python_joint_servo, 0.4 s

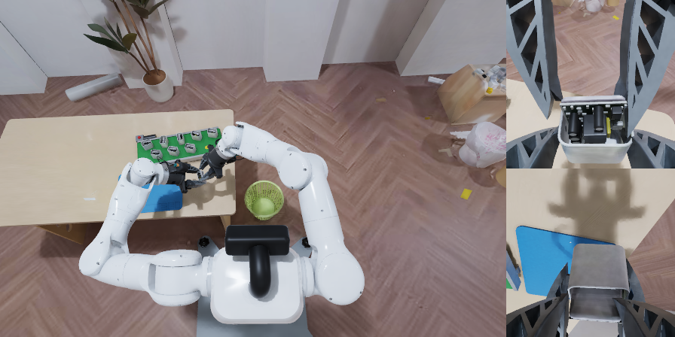R joints 13 -101 -48 -54 -88 0 -49, 429 220 191, -17 61 -77, -95 -31 -4, 40. L joints 72 -25 -66 -90 -30 14 -65, 421 237 155, 23 -73 -64, -95 -30 0, 46. Camera -83 3 1227, 46 1 -89, 0 -100 -1
right.servo_j([0.232, -1.762, -0.842, -0.934, -1.539, -0.004, -0.860])
right.gripper.move(0.040)
left.servo_j([1.261, -0.442, -1.156, -1.575, -0.525, 0.242, -1.143])
left.gripper.move(0.046)

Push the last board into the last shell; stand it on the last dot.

right.servo_j([0.270, -1.727, -0.831, -0.983, -1.519, -0.028, -0.863])
right.gripper.move(0.049)
left.gripper.move(0.040)
